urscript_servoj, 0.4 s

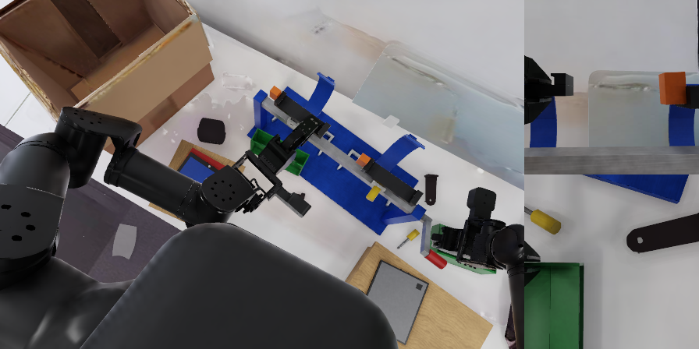R joints -30 -47 48 -69 -69 69 -10, 380 -393 52, 1 0 -100, 15 -99 0, 3. L joints -32 38 -96 -115 -27 67 36, 434 45 266, 95 -30 0, 0 0 -100, 10. Camera 159 20 966, 17 9 -98, 47 -88 0
servoj([-0.5276, -0.8173, 0.8457, -1.2054, -1.2045, 1.2057, -0.1757]) # right
rq_move(248) # right
servoj([-0.5596, 0.6617, -1.6826, -2.0076, -0.4737, 1.1650, 0.6259]) # left
rq_move(231) # left

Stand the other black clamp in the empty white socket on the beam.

rq_move(255) # right
servoj([-0.5463, 0.6546, -1.6726, -1.9835, -0.4639, 1.1465, 0.6401]) # left
rq_move(247) # left
